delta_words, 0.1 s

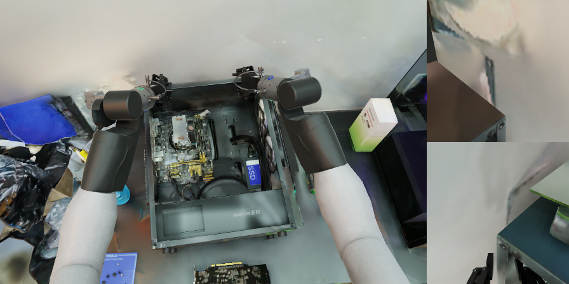R 69 637 576, -47 58 66, 8 78 -63, 27. L -126 628 542, 27 61 75, -8 -76 64, 12. Camera 878, 0 86 50, 100 0 0

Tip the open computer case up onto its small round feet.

R left 1 down 1 away 2 tipaway 0 close 1 L left 4 up 11 away 4 tipaway 1 ccw 1 close 12
